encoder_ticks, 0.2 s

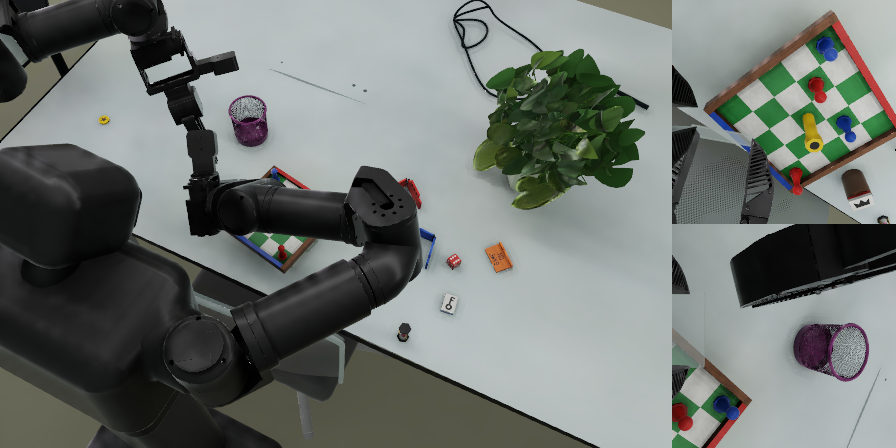R joints 82 -144 -70 -135 -122 8 -67, 384 21 171, 59 29 -75, 51 -86 7, 48. L joints -98 34 -85 -81 107 89 -14, 408 74 208, -27 -45 -85, -67 -54 50, 13. Camera -166 -492 1236, 46 23 -86, 44 -90 0
2984,412,1252,514,655,2143,1289,48,938,2436,1083,1132,3260,3055,1884,13

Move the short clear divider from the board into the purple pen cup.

2986,434,1279,479,777,2148,1315,40,920,2418,1064,1128,3121,3047,1690,13
